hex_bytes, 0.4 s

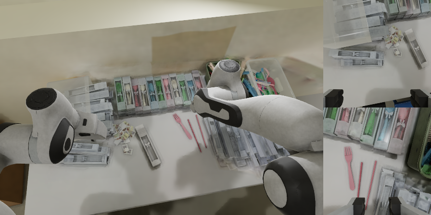R 232 881 472, -3 100 -2, 91 3 42, 28. L -263 747 270, 3 100 1, 100 -3 -1, 78. Camera 1062, 2 88 47, 100 -2 0

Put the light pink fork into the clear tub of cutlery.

908475B7D7FD8096EDA4B800800800800800800000
